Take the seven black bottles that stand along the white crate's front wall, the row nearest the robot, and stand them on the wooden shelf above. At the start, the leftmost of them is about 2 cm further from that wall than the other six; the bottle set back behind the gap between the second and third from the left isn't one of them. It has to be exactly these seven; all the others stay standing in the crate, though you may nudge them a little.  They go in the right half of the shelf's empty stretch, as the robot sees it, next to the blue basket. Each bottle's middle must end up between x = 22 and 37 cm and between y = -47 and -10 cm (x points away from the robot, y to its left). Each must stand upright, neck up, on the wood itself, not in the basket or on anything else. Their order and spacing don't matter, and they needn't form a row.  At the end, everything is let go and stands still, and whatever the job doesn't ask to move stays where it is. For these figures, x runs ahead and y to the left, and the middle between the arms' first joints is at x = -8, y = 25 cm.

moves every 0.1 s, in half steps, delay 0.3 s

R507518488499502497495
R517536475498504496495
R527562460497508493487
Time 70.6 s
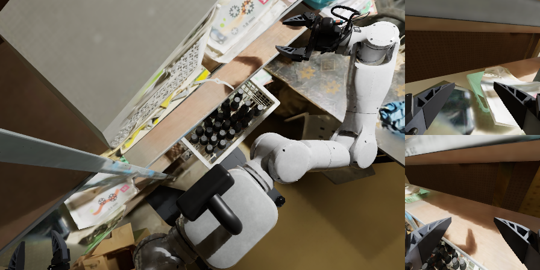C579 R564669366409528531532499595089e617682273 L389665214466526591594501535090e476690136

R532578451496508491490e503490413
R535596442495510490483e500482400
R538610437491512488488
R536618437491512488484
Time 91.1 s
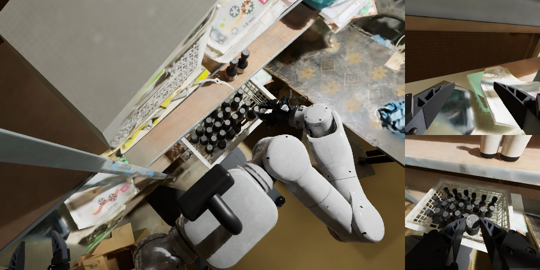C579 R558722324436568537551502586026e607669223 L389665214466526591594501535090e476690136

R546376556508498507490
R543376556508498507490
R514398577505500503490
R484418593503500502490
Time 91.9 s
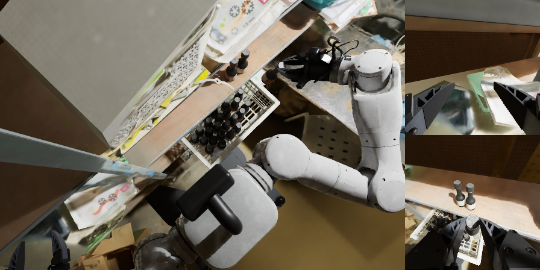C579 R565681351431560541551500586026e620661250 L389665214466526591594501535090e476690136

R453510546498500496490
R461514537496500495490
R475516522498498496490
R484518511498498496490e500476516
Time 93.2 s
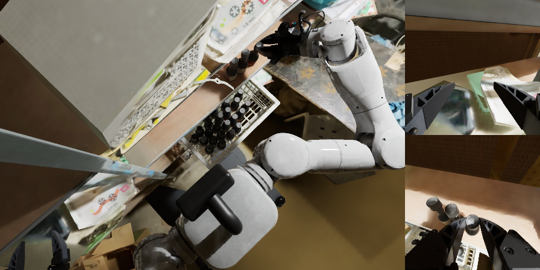C579 R551685367435565539551500586028e622657272 L389665214466526591594501535090e476690136

hold
hold
R514498488
R528496477502498501500
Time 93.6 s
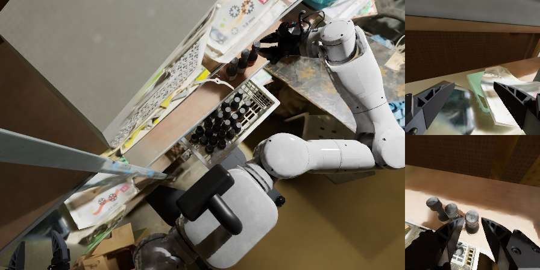C579 R551685367435565539551500586036e622657271 L389665214466526591594501535090e476690136

R549494462502496504500
R563492449504496505500
R582498435503498507500
R591504424503498507500
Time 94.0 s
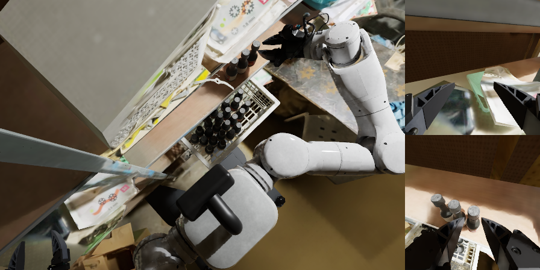C579 R555684362433564537548500587036e622657264 L389665214466526591594501535090e476690136

R571548426503500507500
R541586432503504507500
R500614442499504506500
R478620456500506504500
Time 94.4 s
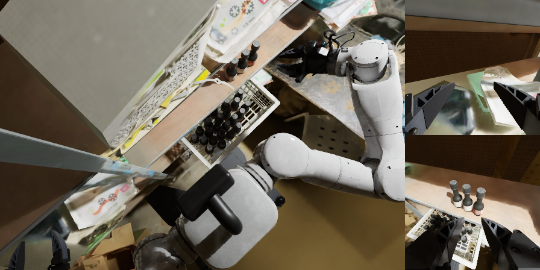C579 R570687349429560538546498589036e620659248 L389665214466526591594501535090e476690136

R464622459500506504500
R465622458500506504500
R459618452498508503500
R456614445498508503500
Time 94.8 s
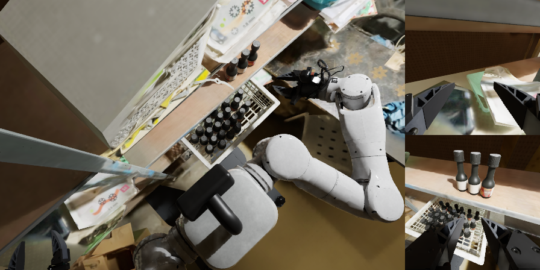C579 R569711339430558541550498587036e614666234 L389665214466526591594501535090e476690136

R449606437498510503500
R450602432496512502500
R448586431496510502500
R452574433498510503500e442516446
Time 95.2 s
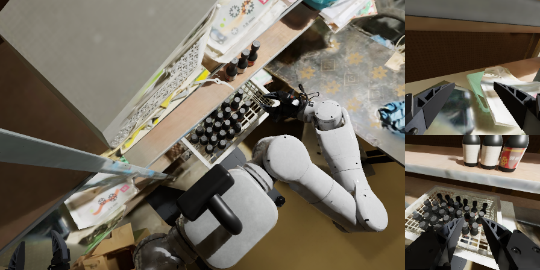C579 R561735329432558546555498584036e607672225 L389665214466526591594501535090e476690136

R457556444499510502500e444512450
R462544451497510501500
R469528462497508501500
R476522469499506502500
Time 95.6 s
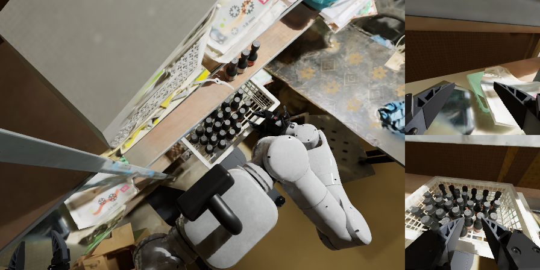C579 R553750316436559550561499580036e597674215 L389665214466526591594501535090e476690136

R489512484
R495504492
hold
hold
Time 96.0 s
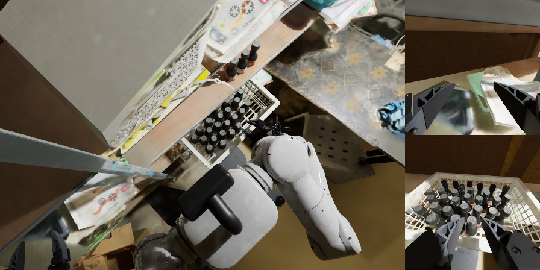C579 R548755311437558552564500577036e592675210 L389665214466526591594501535090e476690136

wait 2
R493516508496506495500
R485530514494514491500
R476530516494512494500
R480532514495510497500
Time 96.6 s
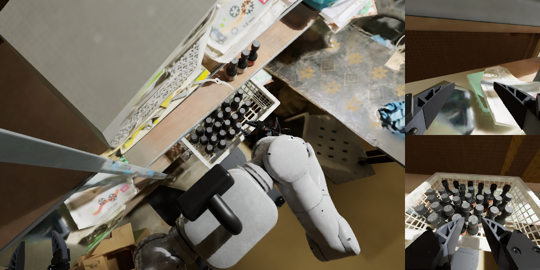C579 R548757311440561552565499576036e590676210 L389665214466526591594501535090e476690136

R487530511
R490528505e510518515
R495522504e512512514
R493516503
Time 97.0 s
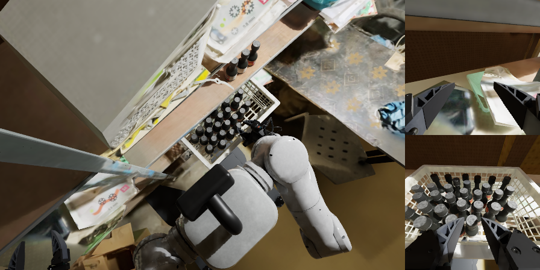C579 R545763313446564554571499571036e589680211 L389665214466526591594501535090e476690136

R496508502499500502476
R499502502500500500476
R499500502500498500486
R499500502500498500488
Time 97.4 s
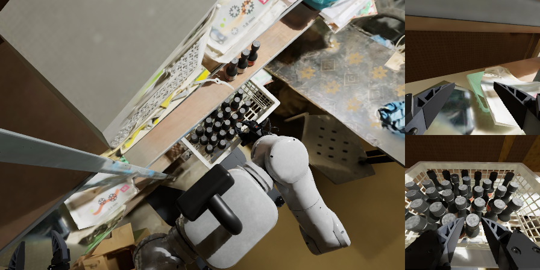C579 R544766314446565554571500570027e590683212 L389665214466526591594501535090e476690136

R499500502500500500488
R499500502500500500488
hold
R503482502
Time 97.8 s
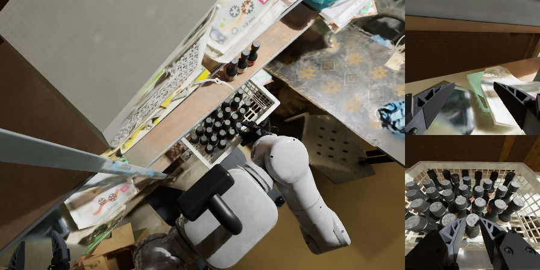C579 R544766314446565554571500571026e590682213 L389665214466526591594501535090e476690136

R505462503
R510436503501488503490
R511422505500476504490
R520400510502466504490
R522386511501462505490
R528376519502468504490
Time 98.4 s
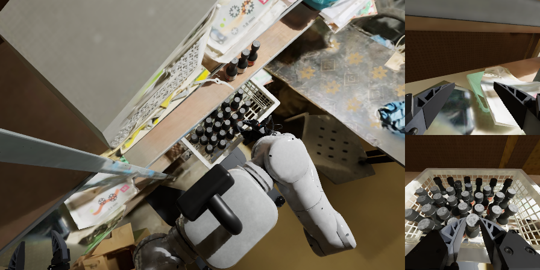C579 R545755314440564549565502576026e594677214 L389665214466526591594501535090e476690136

R531372526502474504490
R545380546504488500490
R558392566
R563398573505504496490
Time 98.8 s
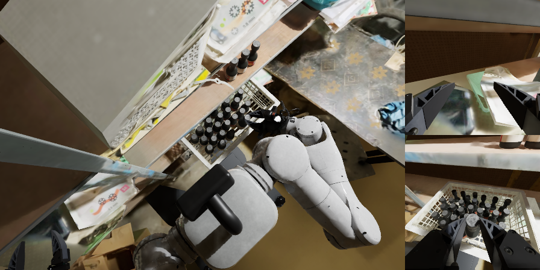C579 R549730316427560534546506589026e604669220 L389665214466526591594501535090e476690136

R564398576507506497490
R562396575505508499490
R563396578504508498490
R560396578504506498490
